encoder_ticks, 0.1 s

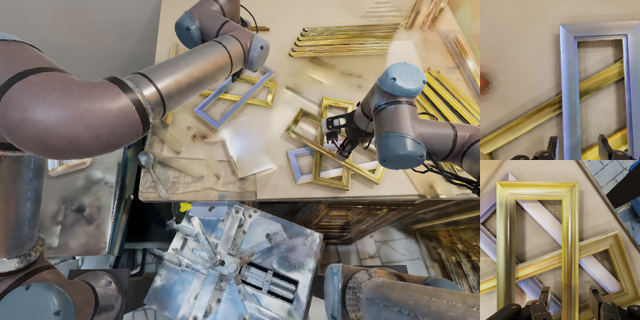R joints 82 -93 132 -129 -90 -63, 399 -311 73, 0 0 -100, -82 57 0, 48. L joints 53 -45 65 -110 -90 -175, 694 29 66, 0 0 -100, -66 -75 0, 47. Camera 82 5 750, 39 -1 -92, -1 -100 1
2976,995,3546,585,1020,1327,48,2652,1535,2789,792,1020,57,47

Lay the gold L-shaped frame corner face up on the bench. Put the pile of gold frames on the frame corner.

2979,1006,3552,566,1021,1331,47,2653,1545,2788,782,1022,58,47
